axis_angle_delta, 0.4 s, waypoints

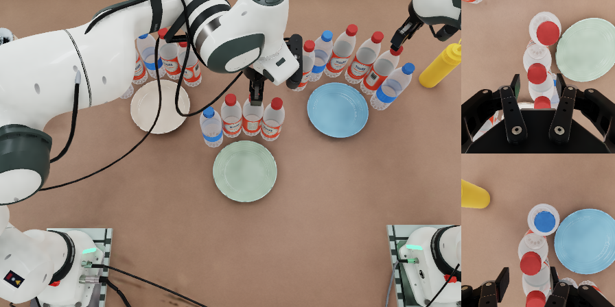R 545 -423 252, 0 0 -100, -66 75 0, 54. L 399 -18 249, 0 0 -100, -100 7 0, 54. Camera -32 37 1048, 31 1 -95, -1 -100 -2

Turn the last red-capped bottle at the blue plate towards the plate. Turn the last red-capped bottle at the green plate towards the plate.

right position: -0.6 -0.3 -2.6; rotation: -0.58 0.35 -0.73 0.1; gripper: 5.4
left position: 0.1 -0.1 -2.5; rotation: -0.93 -0.34 -0.10 0.1; gripper: 5.4
